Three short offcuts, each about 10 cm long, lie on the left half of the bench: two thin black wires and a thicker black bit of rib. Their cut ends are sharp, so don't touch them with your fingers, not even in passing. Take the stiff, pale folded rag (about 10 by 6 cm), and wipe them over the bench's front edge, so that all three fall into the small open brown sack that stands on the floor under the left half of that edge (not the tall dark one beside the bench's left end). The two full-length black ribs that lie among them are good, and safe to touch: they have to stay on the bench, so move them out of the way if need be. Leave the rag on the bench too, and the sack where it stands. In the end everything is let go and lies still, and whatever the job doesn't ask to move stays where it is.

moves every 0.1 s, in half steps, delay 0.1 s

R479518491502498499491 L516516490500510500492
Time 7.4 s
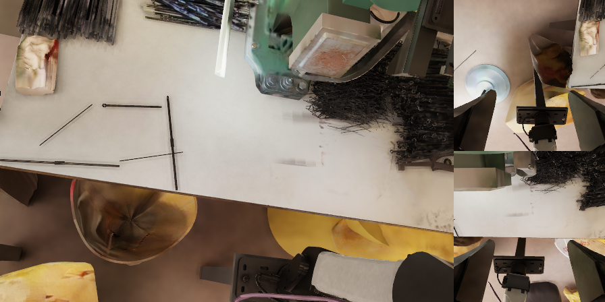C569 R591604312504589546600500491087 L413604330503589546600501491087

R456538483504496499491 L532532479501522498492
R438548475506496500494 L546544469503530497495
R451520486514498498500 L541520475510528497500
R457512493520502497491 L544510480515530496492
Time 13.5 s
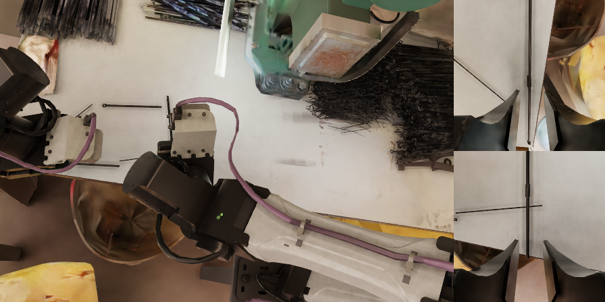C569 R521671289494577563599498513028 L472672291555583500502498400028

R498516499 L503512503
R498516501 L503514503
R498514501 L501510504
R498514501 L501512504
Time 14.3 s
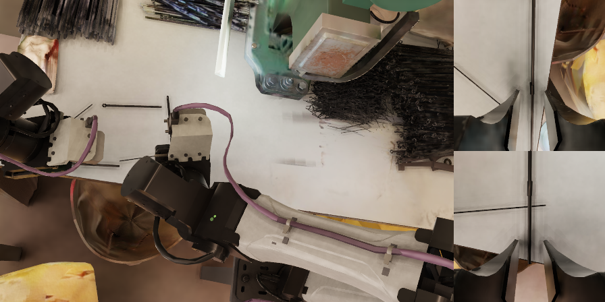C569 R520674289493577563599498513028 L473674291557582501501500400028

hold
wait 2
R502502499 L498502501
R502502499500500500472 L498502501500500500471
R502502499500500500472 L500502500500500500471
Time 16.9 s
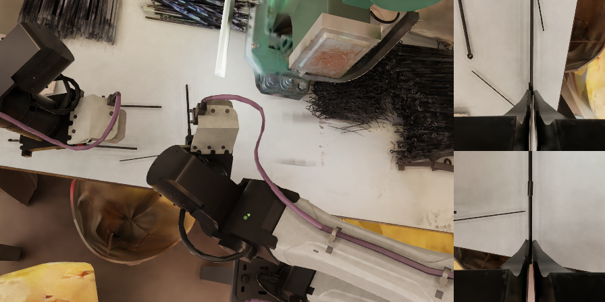C569 R532667292496575566600501505003 L484668302555583499501498400003

R574518497492494492497 L584476606
R551526497492490494497 L579476610
R521532494493488496497 L559482606
R500528500497488503497 L544490604
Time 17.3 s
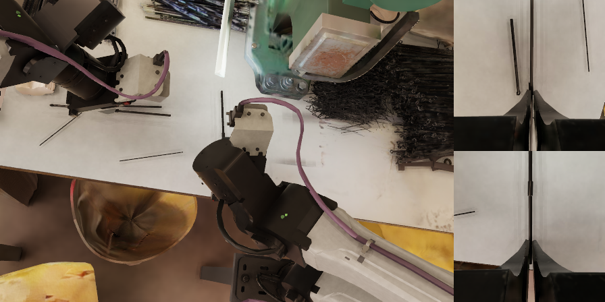C569 R543672291502578563600495503003 L495667318557582501501500400003

R483510505502488508497 L532494603
R481502507502490508497 L527496602
R481498507500492506497 L519506578
R485500504499494504497 L511518551
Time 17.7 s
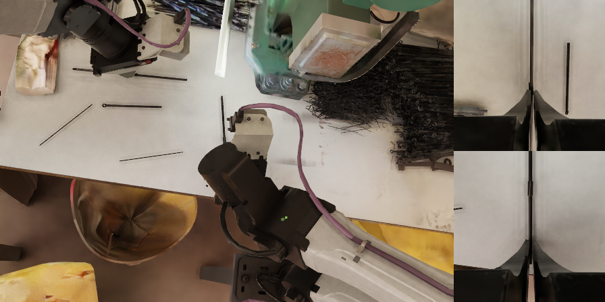C569 R543674291499577564600497506003 L501669335557582502502501400003

R486500504499494504497 L503526520494504502497
R488500503497494503497 L504526509
R490500501497494503515 L504512509
R490500501497494503515 L507500513
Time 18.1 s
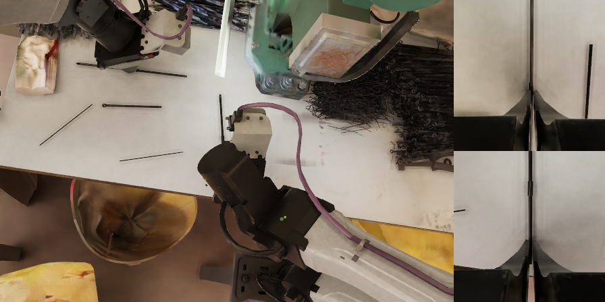C569 R542674292498576564600497506005 L500674336556583499500499400003

R490478501497494503513 L505500511
R490456501497494503500 L505500511
R504432499497496503500 L505500511
R519414501 L505502511
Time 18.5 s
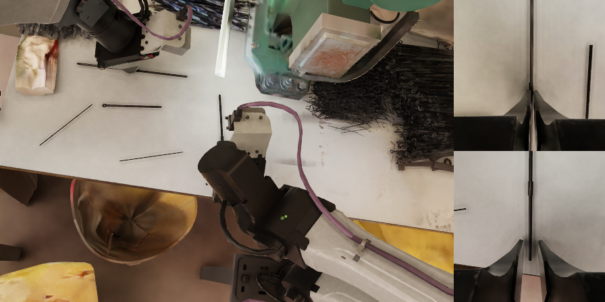C569 R542670292497576565600499506017 L500674336556583499500499400003

R549418499494498502500 L505500511499500498515
R577434492489496497500 L503500512500500500515
R591446484486494493500 L503474510500498500513
R588448481486488493500 L501448504
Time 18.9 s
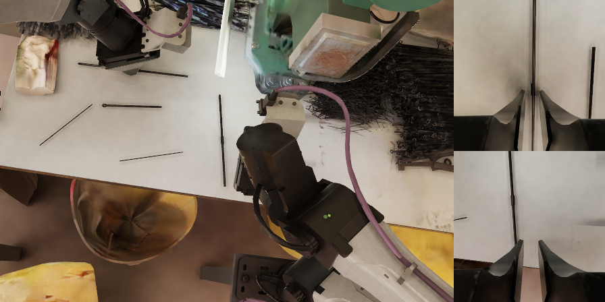C569 R555660294501577564600500498017 L501673338557582499500499400017

R582444480486484495500 L478426495495482505507
R578442483487482497500 L457412487490464509507
R543456484490478501500 L430416477485440514515
R509470485494474502500 L413416475486422518511
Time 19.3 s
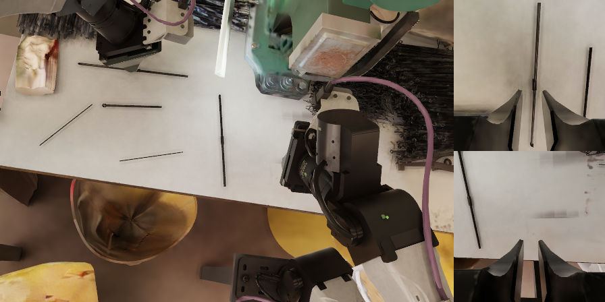C569 R569654294506580560600497493017 L499667337554584501509495401027

R482480486497472503500 L401432470483412521516
R481480491499480504500 L393456464478406525510
R484476496501486504500 L394474466476402525515
R487476499503490503500 L397480469476400525509
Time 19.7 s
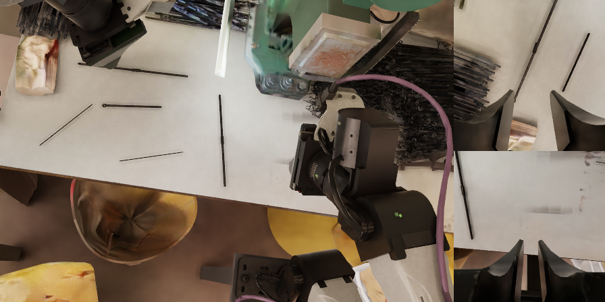C569 R568654292500582557600498503017 L485660334542590514552489416049

R490478501505494503500 L402482472478400525514
R494486500 L407482475480400526509
R496494499 L408486475480400526514
L410488474480400526508
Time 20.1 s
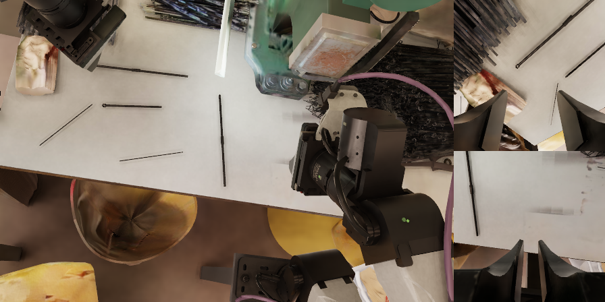C569 R567652292498581559600499505017 L477660334528594518581488443063

L411488476480400526513
L411488478480400526508
L423502481484412525510
L434518484486422524505
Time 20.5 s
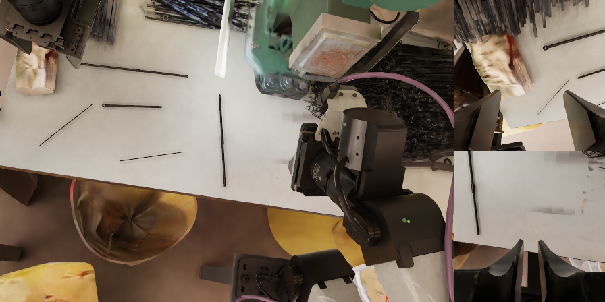C569 R567652292498581559600499505017 L466661332511598516598492484077

L453536486491446519500
L465552484494466516500
L473544482495480514500
L479526489499486511500
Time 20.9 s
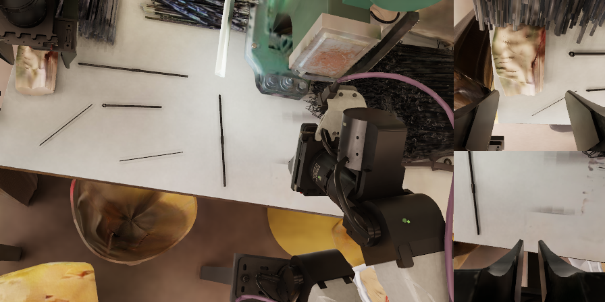C569 R567652292498581559600499505017 L462667330503599511600497503080

L483508498503490510500
L482504496503492510500
L482504494503492510500
L482504494503492510500
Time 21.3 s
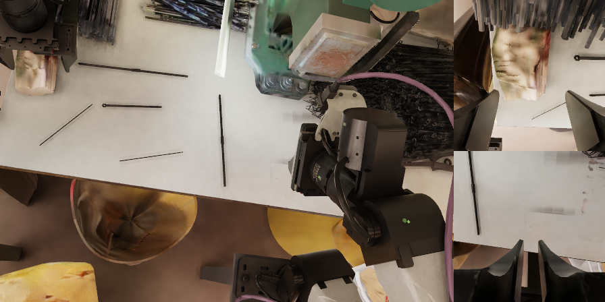C569 R567652292498581559600499505017 L462668331502599512600498505080

L483504492502494508500
L488500495502496506500
L495496497
L500492500
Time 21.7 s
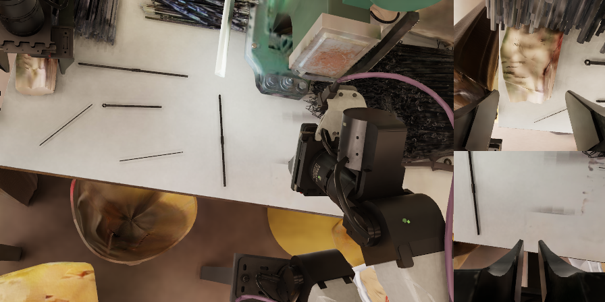C569 R567652292498581559600499505017 L460669330498599512600501508080

L502492499
L502492499
L502492499
L502492499
L502492499
L502494499
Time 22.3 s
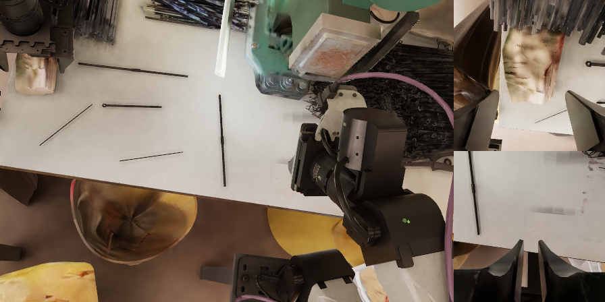C569 R567652292498581559600499505017 L460669331498599513600501508080

L502496499
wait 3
L499506498
L499512496
L497516497
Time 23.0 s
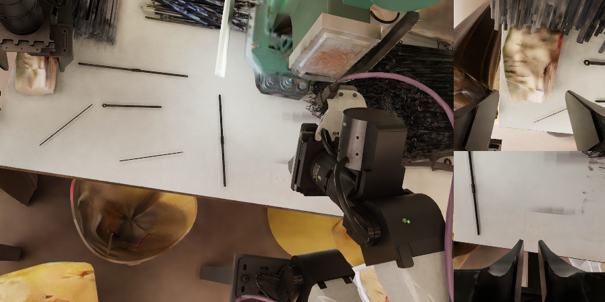C569 R567652292498581559600499505017 L460669330498599513600501508080

L499518498
L501518502
L503518503
L503520503
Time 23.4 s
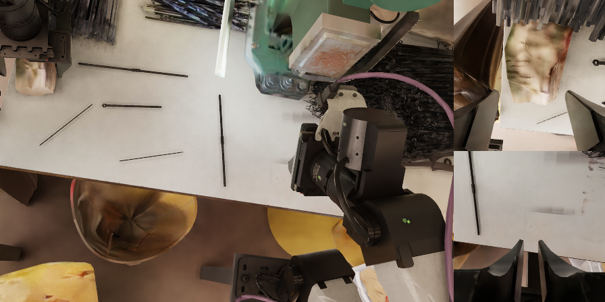C569 R567652292498581559600499505017 L459671329497599512600501508080

L503522505
L503522505
L503524505
L503526503
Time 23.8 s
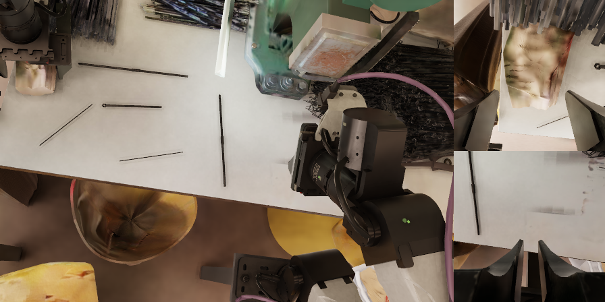C569 R567652292498581559600499505017 L459672329498599513600501508080

L502528501
L502532501
L502534501
L502534501
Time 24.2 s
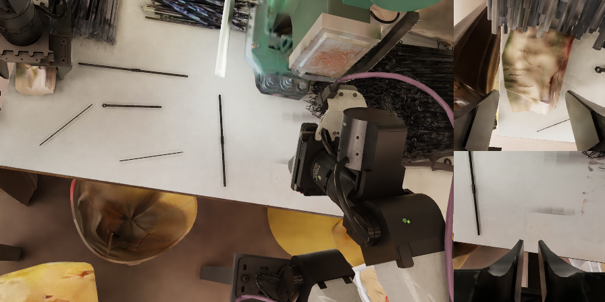C569 R567652292498581559600499505017 L459674329499599514600500508080

L500538500
L500542500495502503500
L499544498495502503500
L499546498493500504500
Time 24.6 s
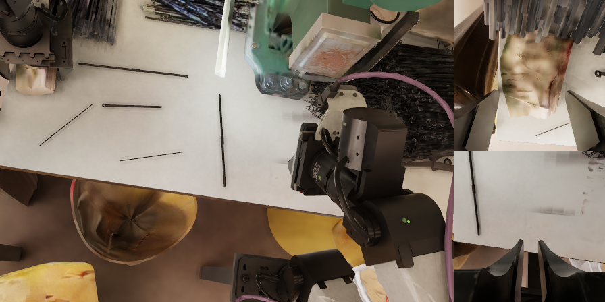C569 R567652292498581559600499505017 L459675330499599515600500508080

L497546497493500504500
L500500500500500500500
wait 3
L501502504
L501504502
L501504502500500500460
L501504502500500500460
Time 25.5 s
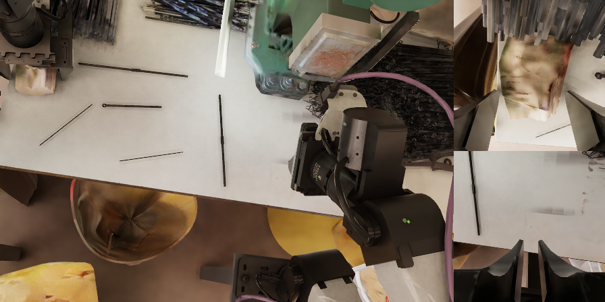C569 R567652292498581559600499505017 L459675330499599515600500508066

L500504500500500500460
L500504500500500500460
L500504500500500500460
L500504500500500500460
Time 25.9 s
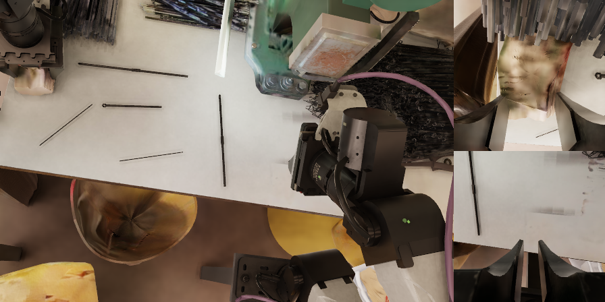C569 R567652292498581559600499505017 L459675330499599515600500508051

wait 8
L499486490
L499470482
L503446479502500501490
L511424479506500500490
L533430483521502503490
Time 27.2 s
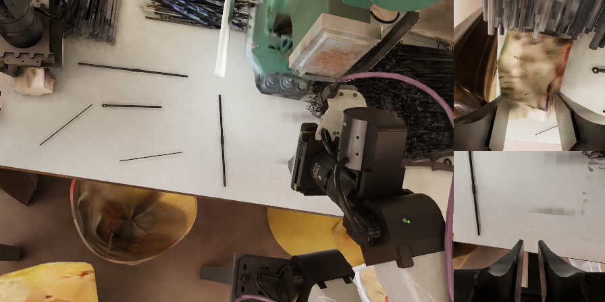C569 R567652292498581559600499505017 L460672329501598518600498507051

L555442496534502503490
L570458506545500505490
L572472514550498503490
L571476525556494502490
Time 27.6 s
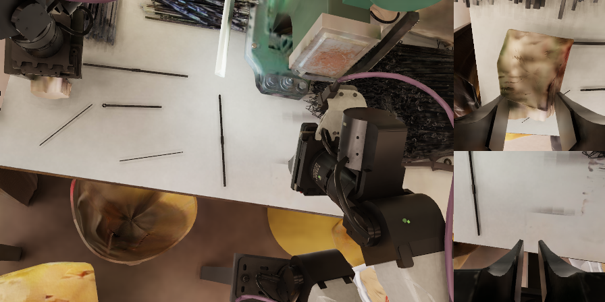C569 R567652292498581559600499505017 L472667325500593536600500500051

L573472534560494501490
L579464541564494498490
L582462543565494495490
L553472538549492497490
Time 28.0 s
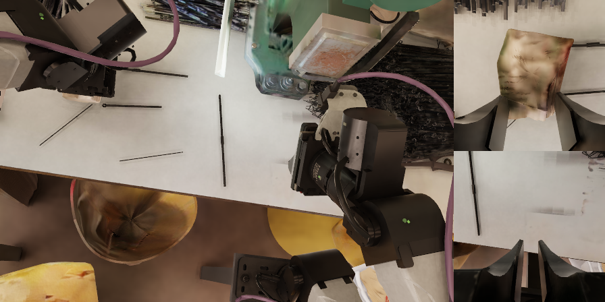C569 R567652292498581559600499505017 L483664326502582557600501496051

L547484535541490497490
L540494535535490501490
L543502530532492502490
L541500522527494501490
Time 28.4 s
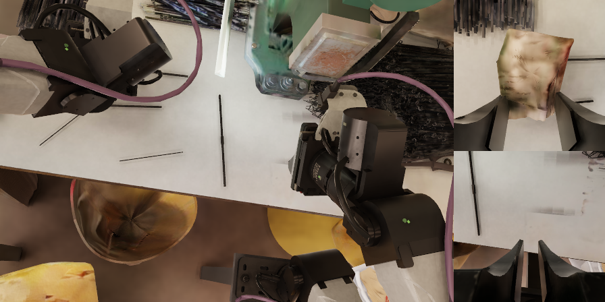C569 R567652292498581559600499505017 L490663329501572569600501496051

L537498523520494499490
L531498525516492498490
L529500525512492497490
L533498522511494495490
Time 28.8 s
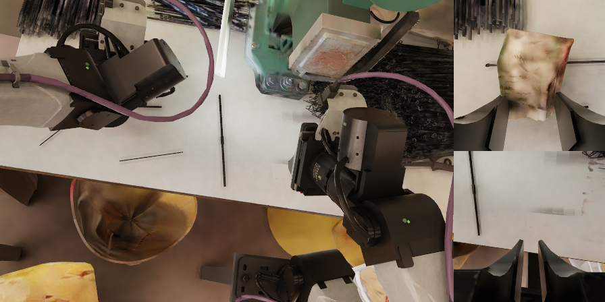C569 R567652292498581559600499505017 L492666329500569573600504497051

L537492523511494493490
L539490521511496493490
L539492521511496495490
L532490520509496496490
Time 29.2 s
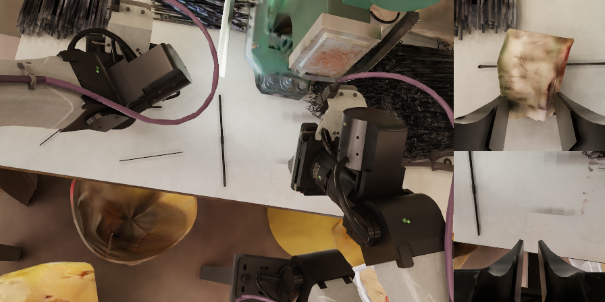C569 R567652292498581559600499505017 L495667329500568573600503497051

L526488520509494496490
L522484519509494496490
L520484520509494496490
L519486518507496496490
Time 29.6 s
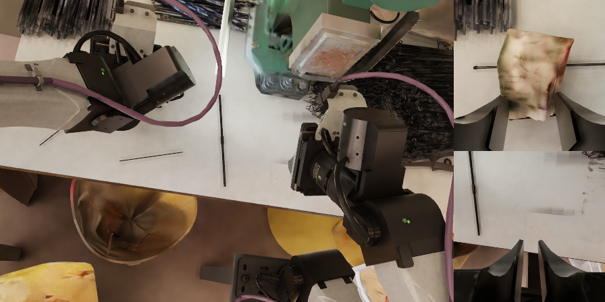C569 R567652292498581559600499505017 L496667330500567574600503497051

L521486517507496496490
L516488514507496496490
L508494508
L503498503
